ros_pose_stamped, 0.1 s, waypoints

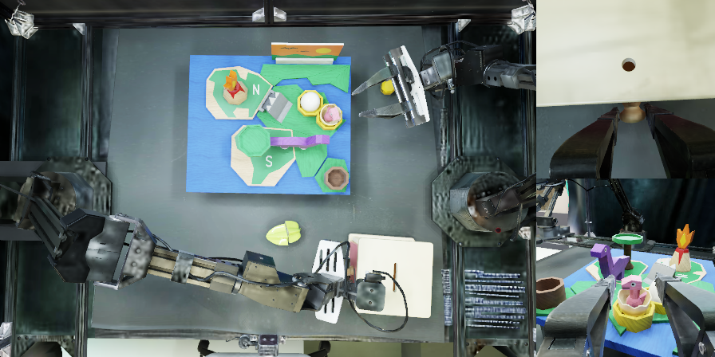R 188 -176 169, -34 93 17, 94 33 5, 35. L -147 -164 68, 0 -56 -83, -100 6 -4, 21. Camera 6 -14 861, 5 2 -100, 0 -100 -2
right_pose: {position: {x: 0.1878, y: -0.1761, z: 0.1686}, orientation: {x: -0.355, y: -0.538, z: -0.455, w: 0.614}}
right_gripper: {position: 0.0347}
left_pose: {position: {x: -0.1472, y: -0.1635, z: 0.0677}, orientation: {x: 0.653, y: -0.699, z: 0.214, w: 0.202}}
left_gripper: {position: 0.0207}

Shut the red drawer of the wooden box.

right_pose: {position: {x: 0.1875, y: -0.1752, z: 0.1682}, orientation: {x: -0.352, y: -0.543, z: -0.453, w: 0.613}}
right_gripper: {position: 0.0357}
left_pose: {position: {x: -0.1465, y: -0.1660, z: 0.0638}, orientation: {x: 0.656, y: -0.696, z: 0.211, w: 0.204}}
left_gripper: {position: 0.0080}
